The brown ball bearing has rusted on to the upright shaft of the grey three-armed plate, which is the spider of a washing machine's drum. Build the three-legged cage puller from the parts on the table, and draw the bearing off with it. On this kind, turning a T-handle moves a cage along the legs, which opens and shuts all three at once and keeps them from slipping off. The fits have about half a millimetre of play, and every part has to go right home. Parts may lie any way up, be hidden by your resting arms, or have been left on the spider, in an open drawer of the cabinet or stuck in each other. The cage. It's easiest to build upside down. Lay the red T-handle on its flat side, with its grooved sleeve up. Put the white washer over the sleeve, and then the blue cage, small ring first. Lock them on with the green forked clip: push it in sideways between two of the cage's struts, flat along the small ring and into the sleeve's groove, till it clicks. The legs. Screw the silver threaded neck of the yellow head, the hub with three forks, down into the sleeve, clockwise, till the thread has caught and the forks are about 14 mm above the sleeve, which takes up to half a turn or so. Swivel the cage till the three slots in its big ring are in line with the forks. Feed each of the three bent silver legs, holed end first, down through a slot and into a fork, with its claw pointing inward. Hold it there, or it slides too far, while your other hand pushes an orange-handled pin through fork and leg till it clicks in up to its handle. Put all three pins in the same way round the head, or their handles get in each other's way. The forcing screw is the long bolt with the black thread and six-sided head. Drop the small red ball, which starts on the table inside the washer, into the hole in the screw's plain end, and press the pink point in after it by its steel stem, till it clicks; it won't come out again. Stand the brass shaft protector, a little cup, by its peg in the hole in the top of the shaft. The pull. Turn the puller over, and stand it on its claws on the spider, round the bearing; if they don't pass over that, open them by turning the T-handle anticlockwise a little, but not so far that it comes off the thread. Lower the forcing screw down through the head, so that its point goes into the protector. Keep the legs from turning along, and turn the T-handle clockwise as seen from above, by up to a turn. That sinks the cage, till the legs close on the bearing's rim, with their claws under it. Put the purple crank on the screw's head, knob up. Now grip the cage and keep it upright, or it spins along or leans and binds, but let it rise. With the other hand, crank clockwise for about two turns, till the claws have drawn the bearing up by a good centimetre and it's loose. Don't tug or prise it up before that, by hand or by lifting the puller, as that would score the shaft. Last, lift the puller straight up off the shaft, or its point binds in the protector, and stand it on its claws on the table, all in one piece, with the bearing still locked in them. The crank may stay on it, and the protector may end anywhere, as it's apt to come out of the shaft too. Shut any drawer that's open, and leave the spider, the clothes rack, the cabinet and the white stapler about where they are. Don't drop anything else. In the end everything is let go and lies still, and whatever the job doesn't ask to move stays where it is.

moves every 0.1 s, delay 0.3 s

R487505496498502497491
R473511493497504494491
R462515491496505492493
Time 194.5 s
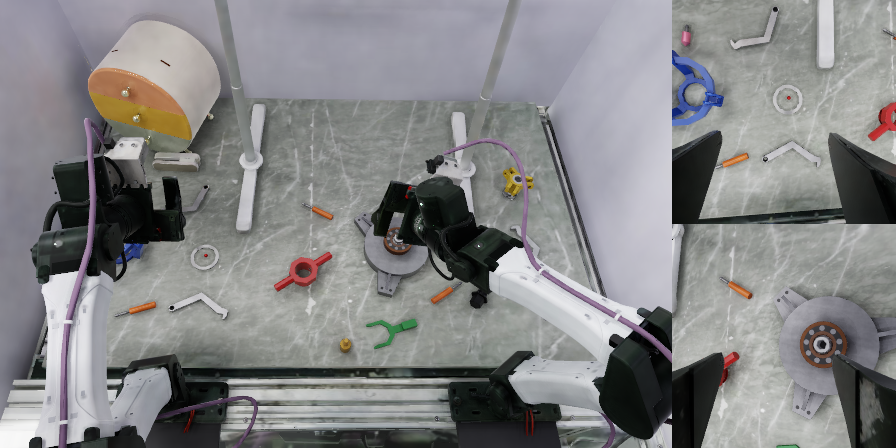C559 R538698373474555580594533508091 L431679360508564576600493495090

R473508497498507493500
R479504500499510493500
R478502500500512493500
R470506499499512491500
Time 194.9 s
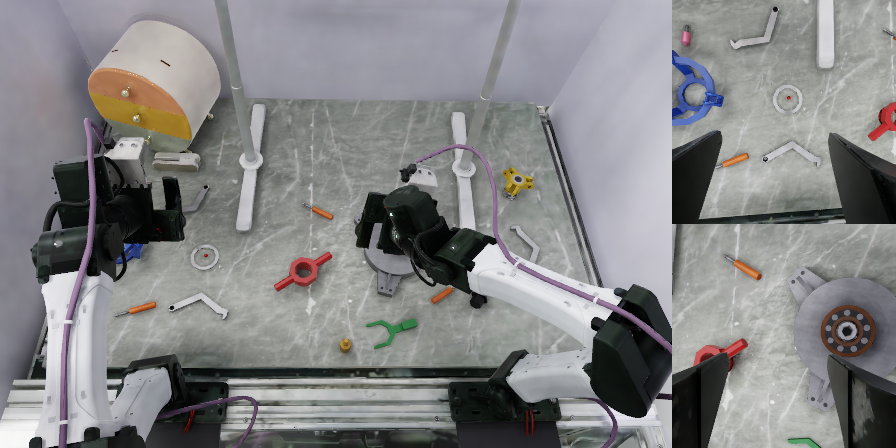C559 R528704369475561576596527509082 L431679360508564576600493495090

R477507497499510493500
R481509497499511492500
R481508497499512491500
R471508497499512490500
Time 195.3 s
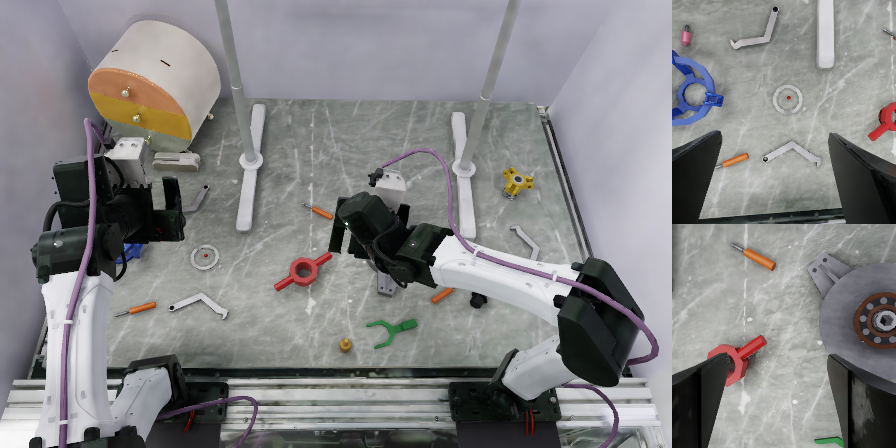C559 R517707367483564575598521504082 L431679360508564576600493495090

R478507496499509491500
R483510493499509490500
R488508495499510489500
R483506497500510489500
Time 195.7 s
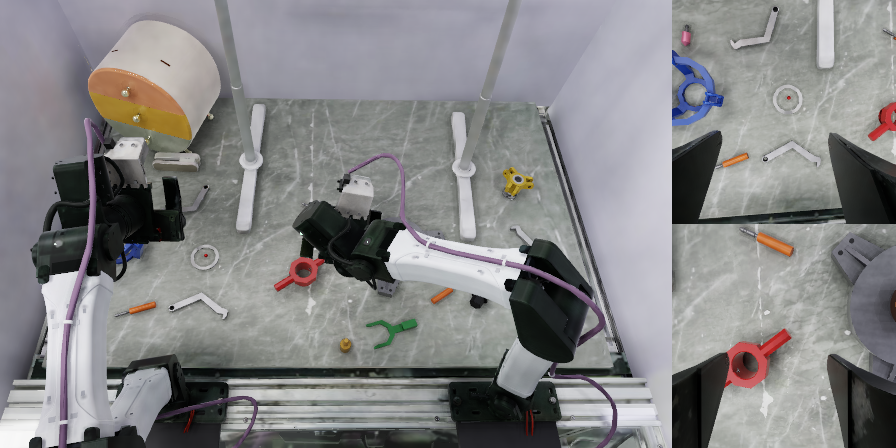C559 R506711365491568573599515498082 L431679360508564576600493495090

R484508495500508489500
R495507494500506490500
R503507498501506491500
R506506501502505493500
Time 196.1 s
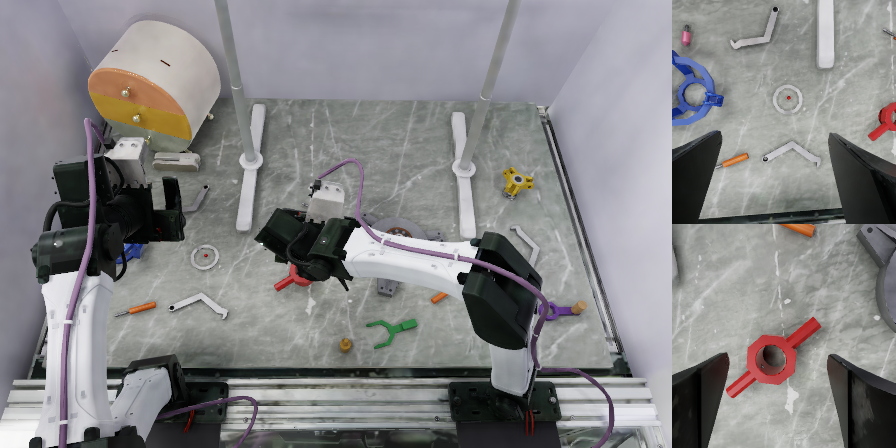C559 R496714363499571571599509492082 L431679360508564576600493495090

R505506503503505494500
R504506503503504494500
R502505503503503495500
R501504503503503495500
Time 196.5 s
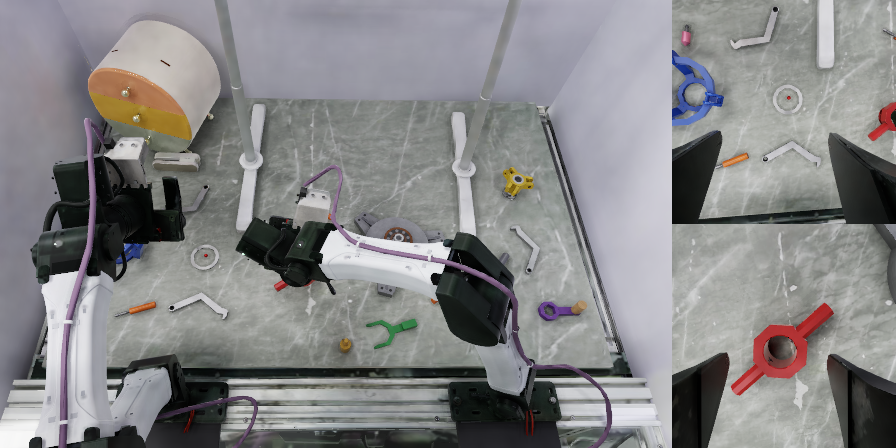C559 R494718361505573568599504488082 L431679360508564576600493495090

R501504503503502495500
R501503503503502495500
R503501503504502496500
R504498503504502496500
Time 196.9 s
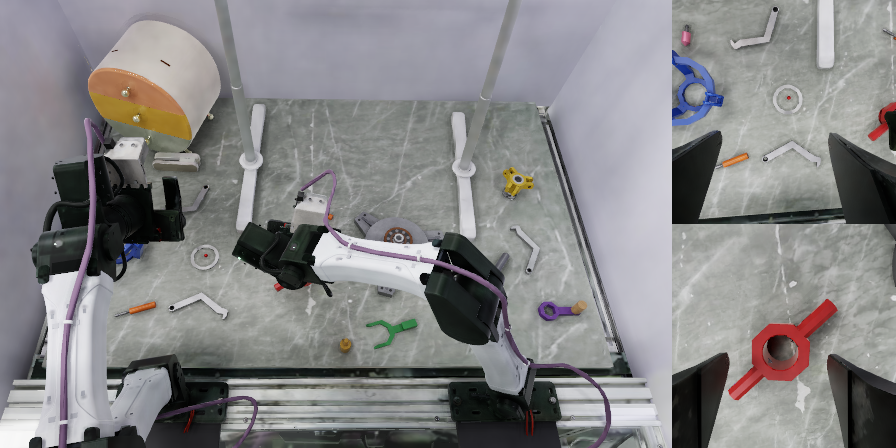C559 R493721361507573568599502487082 L431679360508564576600493495090

R505496504504502496500
R505496504504502496500
R505496504504501496500
R505496504504501496500
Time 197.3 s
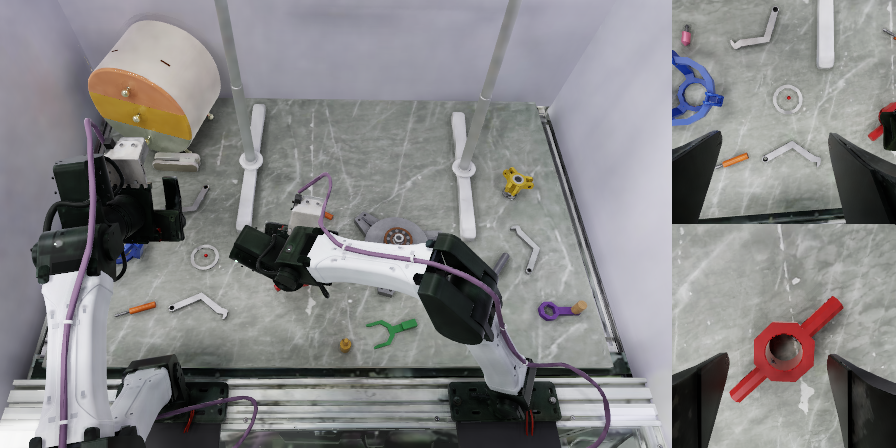C559 R492723360508574567599502487082 L431679360508564576600493495090

R505497504503501496500
R504498503502501497500
R503499502
hold
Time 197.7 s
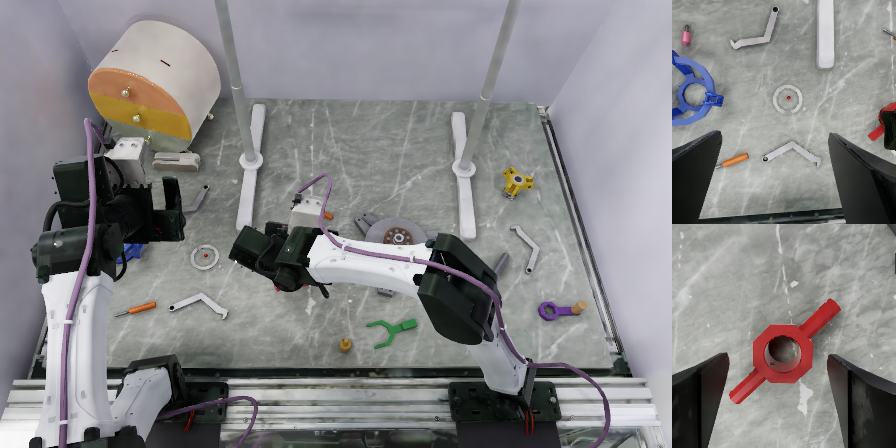C559 R493722361510572569599500486082 L431679360508564576600493495090

hold
hold
hold
hold
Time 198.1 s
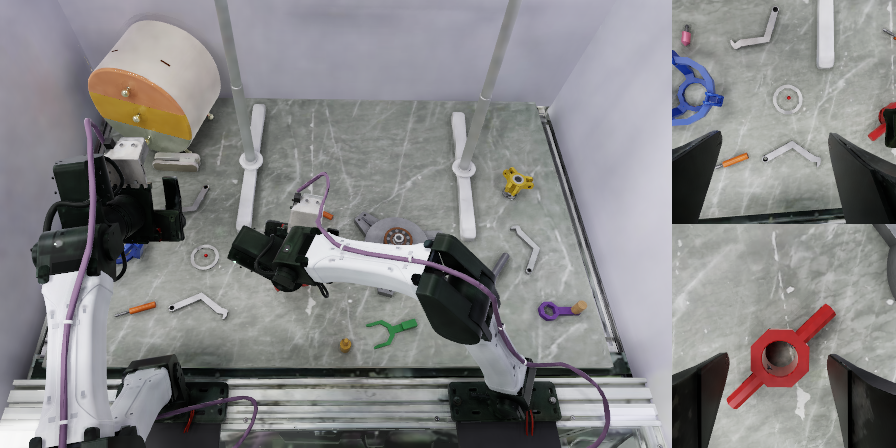C559 R493721362511571570599499485082 L431679360508564576600493495090

R499509499
R500515498500501501500
R501519498
R502522497
R501522498
R500519498
R500517498
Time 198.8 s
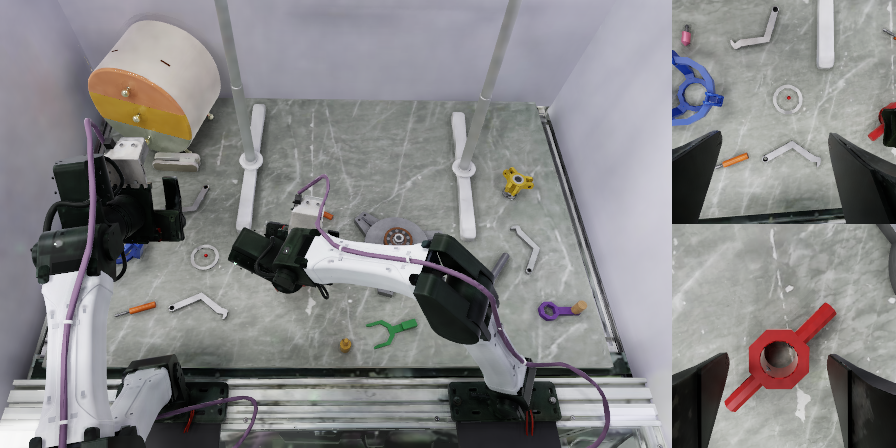C559 R494723361512571570599499485082 L431679360508564576600493495090

R500515498
R501515499
R500515499
R501515499
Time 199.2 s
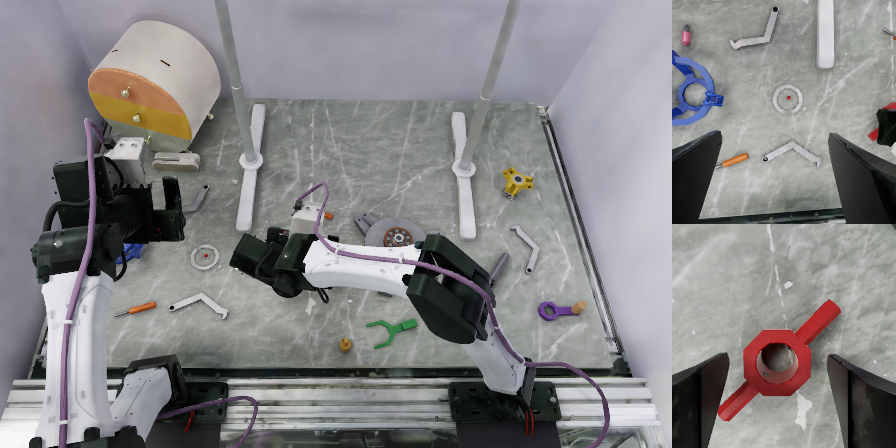C559 R494727361512571570599499484082 L431679360508564576600493495090

R502513499
R502510498
R502508498500500500484
R502507498500500500484
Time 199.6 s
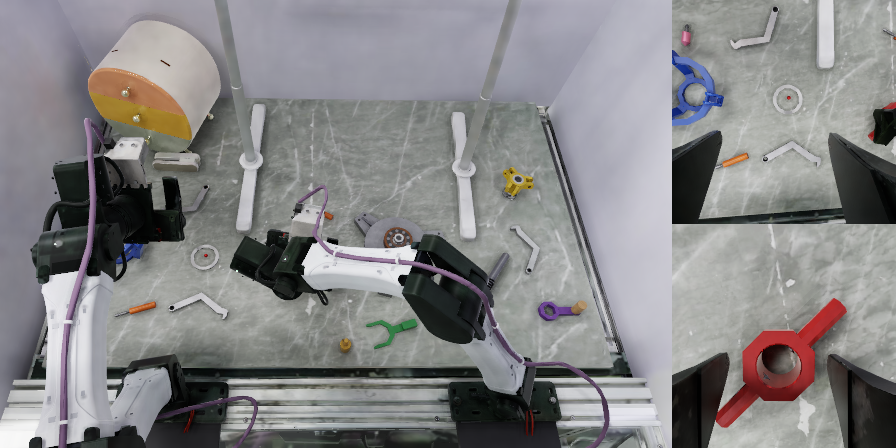C559 R493730361512571570599499484082 L431679360508564576600493495090

R502507498500500500488
R502507498
R502506498
R501503499
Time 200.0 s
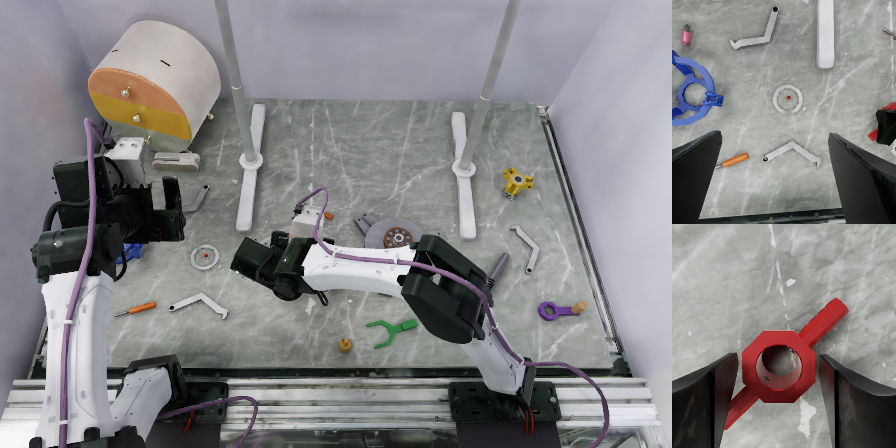C559 R493730361512571570599499484067 L431679360508564576600493495090

hold
hold
R500500501500500500460
R500499501500500500460
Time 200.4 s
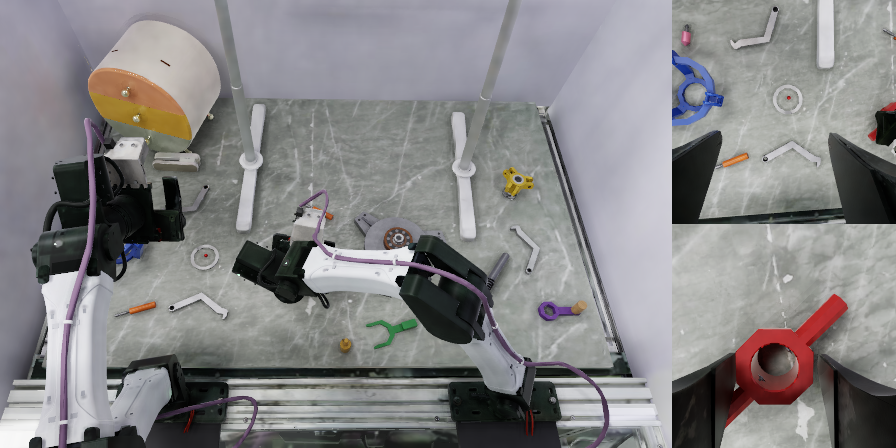C559 R494732361512571570599499484066 L431679360508564576600493495090

R500500500500500500460
R501500500499500500460
R501500500499500500460
hold
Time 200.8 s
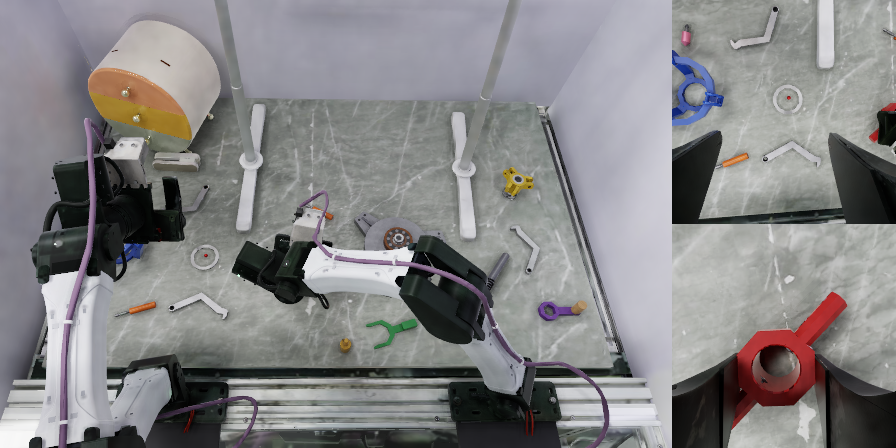C559 R494732361511570570599500484057 L431679360508564576600493495090

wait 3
R500494499
R500489499
R500475499
R498460500
R500456501497499509490
R501456502493497517490
R506460502489496524490
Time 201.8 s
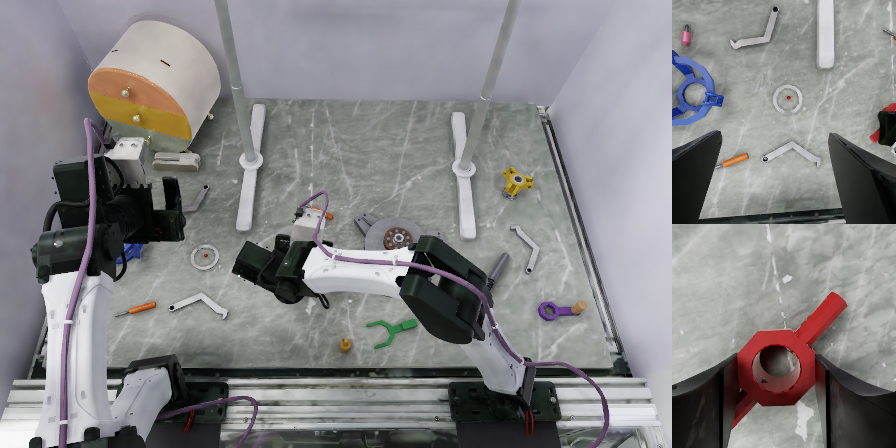C559 R494731360513571570599498484057 L431679360508564576600493495090

R506463505487495528490
R500467506487494530490
R495471504487492530490
R491471501487491531490
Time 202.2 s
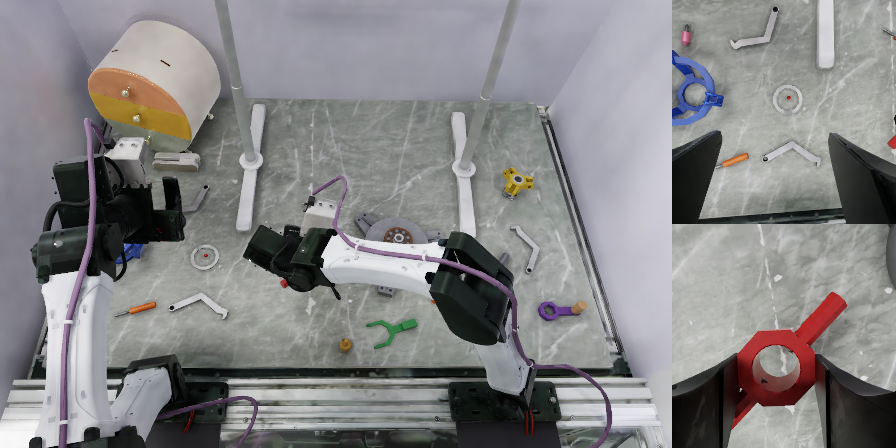C559 R498723360505577564599507485057 L431679360508564576600493495090

R490470501487491532490
R490469501489491530490 L511503510504503498500
R488468501491491528490 L522505521507506496500
R488469500492491527490 L531507531511508495500
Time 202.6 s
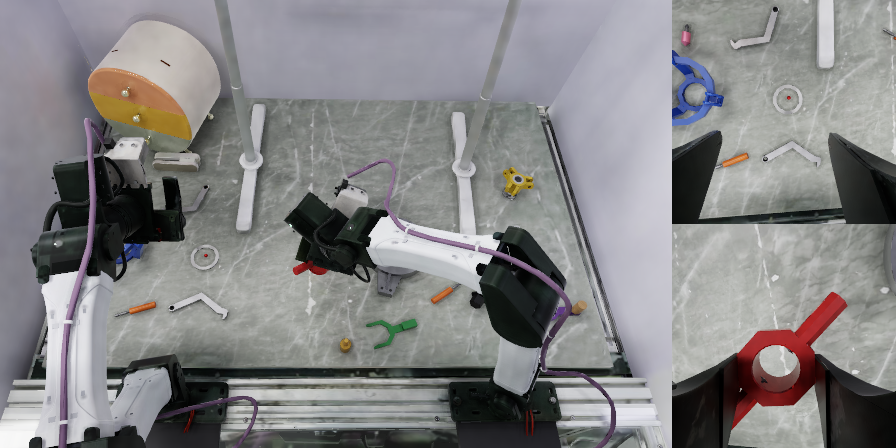C559 R502718361486584553595527483057 L431679360508564576600493495090

R488470499493491526490 L537503534513508493500
R490469500494492525490 L538499536516508491500
R491467501494492525490 L540497535517507490500
R489469501497493521490 L529493528514504492500
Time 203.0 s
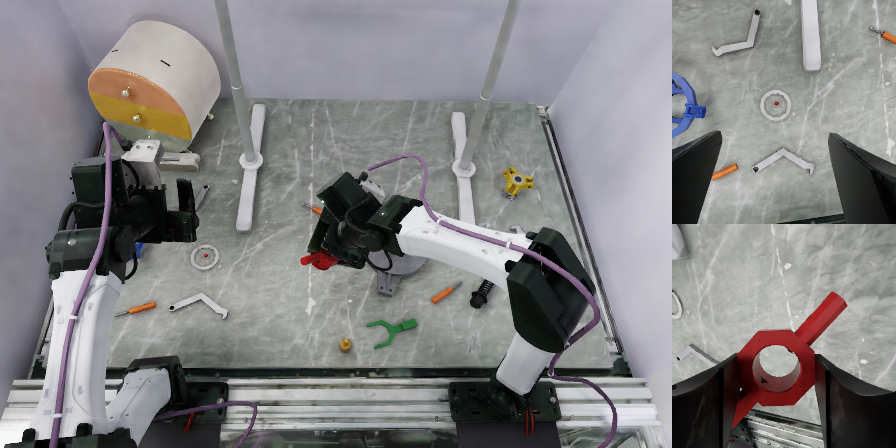C559 R504714362467585541588543481057 L438684363515562577599490488090

R490469501497493521490 L533492524514505491500
R491469500497493522490 L536490521514506490500
R494467501496493524490 L544495520515508488500
R494469502498494521490 L533494516512506490500
